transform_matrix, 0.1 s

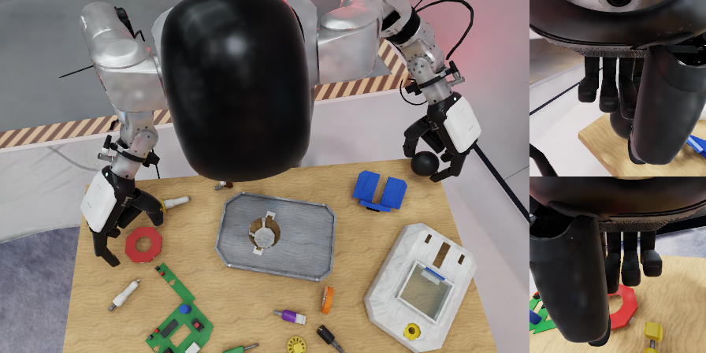R 116 -247 223, 39 32 -86, 63 -78 -1, 96, tips 11 56 191, -9 212 190, -14 78 131, -32 80 122, -51 87 115. L 26 394 231, 28 -50 -82, -87 -49 0, 56, tips -52 -76 190, -71 -187 184, -50 -79 119, -66 -79 108, -83 -84 96. Camera 295 -6 895, -39 5 -92, 13 99 0
right matrix: 0.674 0.627 0.391 0.116 0.536 -0.779 0.325 -0.247 0.508 -0.009 -0.861 0.223; gripper: 0.096; thumb: 0.011 0.056 0.191; index: -0.009 0.212 0.190; middle: -0.014 0.078 0.131; ring: -0.032 0.080 0.122; little: -0.051 0.087 0.115
left matrix: 0.403 -0.871 0.282 0.026 -0.710 -0.492 -0.505 0.394 0.578 0.004 -0.816 0.231; gripper: 0.056; thumb: -0.052 -0.076 0.190; index: -0.071 -0.187 0.184; middle: -0.050 -0.079 0.119; ring: -0.066 -0.079 0.108; little: -0.083 -0.084 0.096

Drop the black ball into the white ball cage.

right matrix: 0.673 0.628 0.391 0.116 0.538 -0.778 0.324 -0.247 0.508 -0.008 -0.861 0.223; gripper: 0.101; thumb: 0.011 0.057 0.192
left matrix: 0.287 -0.940 0.187 0.046 -0.716 -0.340 -0.610 0.368 0.636 0.041 -0.770 0.279; gripper: 0.035; thumb: -0.052 -0.075 0.189
